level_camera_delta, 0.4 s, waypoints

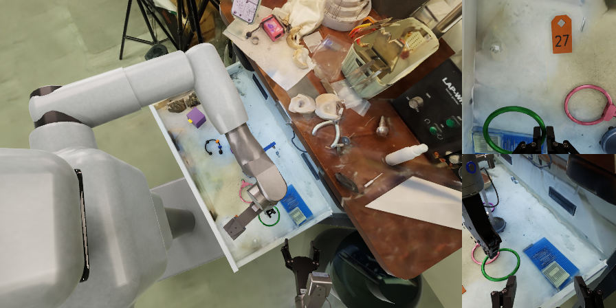R 205 756 -86, 7 50 87, 100 0 -9, 70. L 107 841 25, 4 99 -11, -65 11 75, 6. Camera 924, 0 97 25, 100 0 0

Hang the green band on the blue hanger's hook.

R490499514 L501438532479495491494
